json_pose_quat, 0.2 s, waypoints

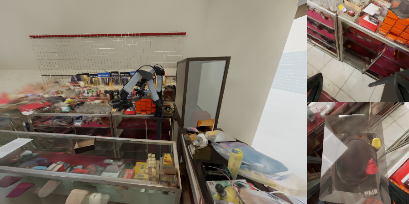R 281 -166 304, 32 47 -82, 77 -63 -7, 67. L 332 179 300, 35 -77 -54, -84 -51 18, 98. Camera -60 1127 671, 11 -94 -31, -99 -11 -1
{"right": {"position": [0.281, -0.166, 0.304], "rotation": [0.156, -0.866, -0.401, -0.255], "gripper": 0.067}, "left": {"position": [0.332, 0.179, 0.300], "rotation": [0.303, 0.782, -0.395, 0.375], "gripper": 0.098}}

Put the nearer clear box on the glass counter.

{"right": {"position": [0.299, -0.099, 0.299], "rotation": [0.216, -0.733, -0.591, -0.257], "gripper": 0.061}, "left": {"position": [0.311, 0.115, 0.312], "rotation": [0.332, 0.658, -0.566, 0.370]}}
